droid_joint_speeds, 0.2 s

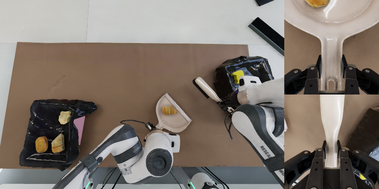R joints 2 -1 -6 -125 -2 124 -42, 527 -432 130, -2 -2 -100, 66 -75 0, 24. L joints -20 12 -39 -118 12 136 -13, 373 -83 92, 8 -11 -99, -74 -67 1, 36. Camera 474 6 761, 14 -2 -99, 0 -100 2

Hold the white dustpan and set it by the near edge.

[0.00, 0.00, 0.00, 0.00, 0.00, 0.00, 0.00, 1.00, 0.00, -1.09, 0.19, -0.81, -1.14, 0.21, 0.77, 1.00]
